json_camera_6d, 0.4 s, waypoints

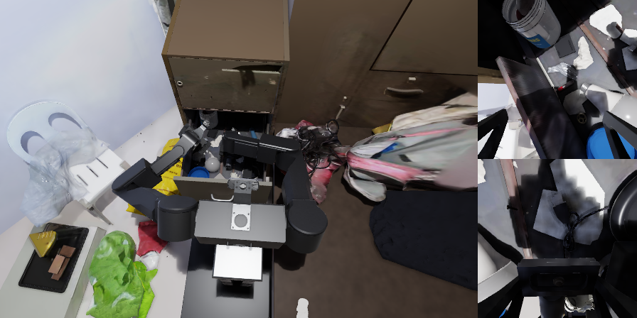R -39 -15 1346, -2 49 87, 99 12 -4, 66. L -199 -100 1256, 4 -14 99, 76 65 6, 99. Camera 1278, 1 -46 -89
{"right": {"position": [-0.039, -0.015, 1.346], "rotation": [0.122, -0.862, 0.492, 0.992, 0.118, -0.040], "gripper": 0.066}, "left": {"position": [-0.199, -0.100, 1.256], "rotation": [0.647, -0.751, -0.133, 0.761, 0.646, 0.058], "gripper": 0.099}}

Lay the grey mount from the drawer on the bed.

{"right": {"position": [0.034, -0.023, 1.217], "rotation": [-0.223, -0.844, 0.487, 0.975, -0.188, 0.121], "gripper": 0.025}, "left": {"position": [-0.199, -0.100, 1.256], "rotation": [0.647, -0.751, -0.133, 0.761, 0.646, 0.058], "gripper": 0.099}}
